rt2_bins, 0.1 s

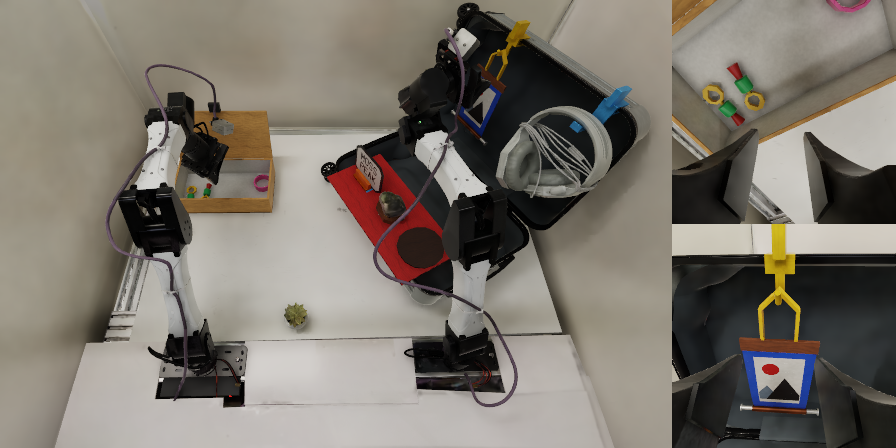R 531 -333 421, 49 -85 17, -87 -50 0, 65. L 471 333 137, 30 -17 -94, -49 -87 1, 40. Camera -180 5 950, 52 -2 -86, -2 -100 2

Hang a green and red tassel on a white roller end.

0 128 128 128 128 128 128 60 127 133 123 128 131 141 138
